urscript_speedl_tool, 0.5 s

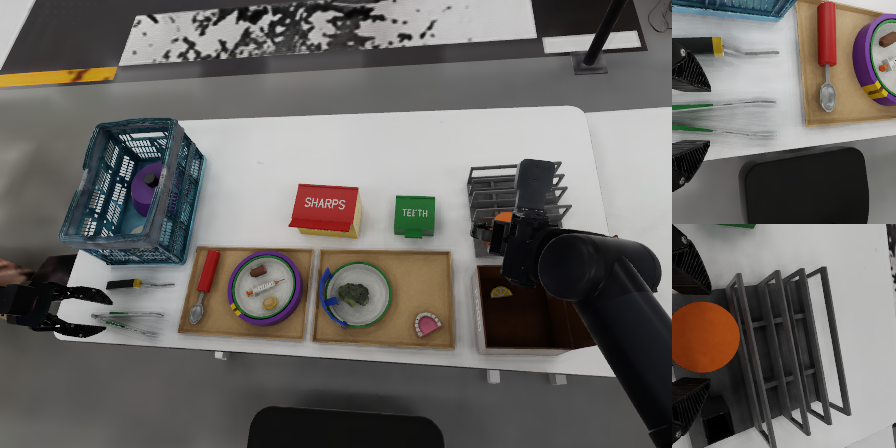R 206 791 320, 12 88 46, 97 0 -25, 72. L -627 791 187, 48 88 1, -14 8 -99, 44. Camera 858, -15 90 41, 99 16 0

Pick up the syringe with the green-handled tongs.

speedl(in_tool([-0.001, 0.000, 0.000, 0.00, 0.00, 0.00]), a=5) # right
rq_move(64) # right
speedl(in_tool([0.000, -0.001, 0.001, 0.01, 0.00, 0.00]), a=5) # left
rq_move(143) # left
